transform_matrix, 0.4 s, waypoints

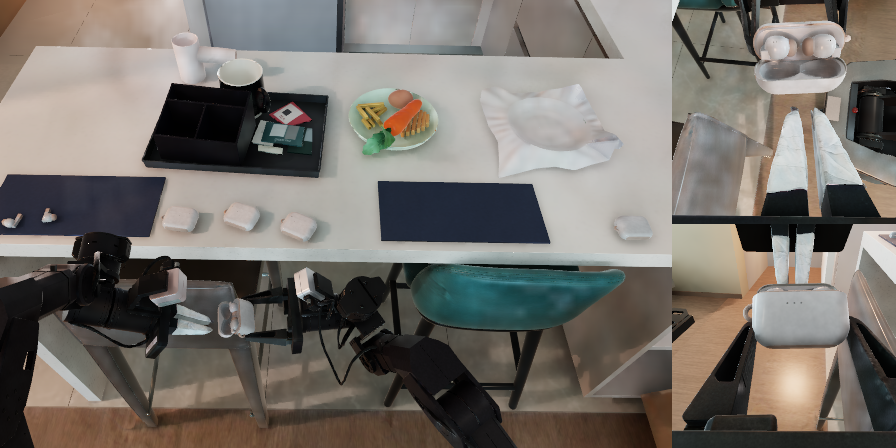R 369 158 18, -22 97 10, 98 22 0, 59. L 354 226 21, 17 -80 -57, -98 -21 0, 8. Camera 5 15 751, 61 2 -79, 6 -100 2
right matrix: 0.023 0.975 -0.219 0.369 -0.096 0.221 0.971 0.158 0.995 -0.001 0.099 0.018; gripper: 0.059
left matrix: 0.121 -0.979 0.166 0.354 -0.559 -0.205 -0.803 0.226 0.820 0.004 -0.572 0.021; gripper: 0.008

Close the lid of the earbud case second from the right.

right matrix: 0.017 0.976 -0.219 0.370 -0.102 0.219 0.970 0.158 0.995 0.006 0.103 0.022; gripper: 0.019
left matrix: 0.124 -0.978 0.167 0.355 -0.558 -0.208 -0.803 0.220 0.821 0.007 -0.572 0.017
